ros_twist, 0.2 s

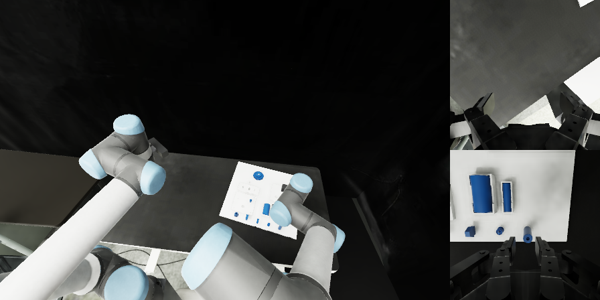R 303 -317 96, 0 0 -100, -27 -96 0, 27. L 336 247 307, 3 0 -100, -68 -74 -2, 85. Camera -127 -43 964, 70 1 -71, 3 -100 3

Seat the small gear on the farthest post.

right_twist: {linear: {x: 0.001, y: -0.001, z: -0.040}, angular: {x: 0.00, y: 0.00, z: 0.00}}
right_gripper: {position: 0.027}
left_twist: {linear: {x: 0.000, y: 0.000, z: 0.000}, angular: {x: 0.00, y: 0.00, z: 0.00}}
left_gripper: {position: 0.085}
